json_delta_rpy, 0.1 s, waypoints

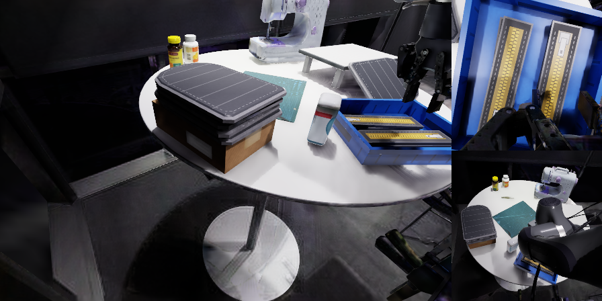R 405 -14 99, -13 -14 -98, -94 33 8, 46. Camera 289 508 273, 64 -44 -63, -54 -84 4

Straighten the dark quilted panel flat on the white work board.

{"arm": {"position": {"x": 41.1, "y": -7.3, "z": 5.6}, "rotation": {"roll": -9.4, "pitch": 11.8, "yaw": 14.6}}}
